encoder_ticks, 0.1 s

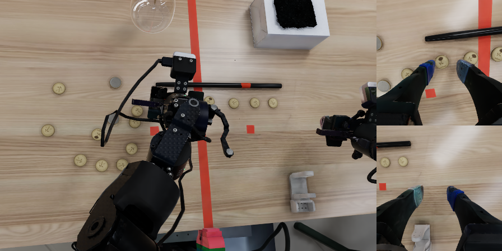R joints -5 44 -15 91 45 -16 -44, 287 -262 90, 49 -3 -87, -7 -100 0, 33. L joints -30 -9 49 53 -39 24 42, 351 67 25, 41 -5 -91, -12 -99 0, 33. Camera 151 201 701, 20 -24 -95, -6 -97 23
1995,2548,1877,3087,2564,1862,1543,33,1711,1950,2610,2655,1609,2319,2523,33

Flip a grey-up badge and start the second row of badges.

1995,2548,1877,3087,2564,1862,1543,33,1727,1903,2599,2712,1604,2322,2527,33
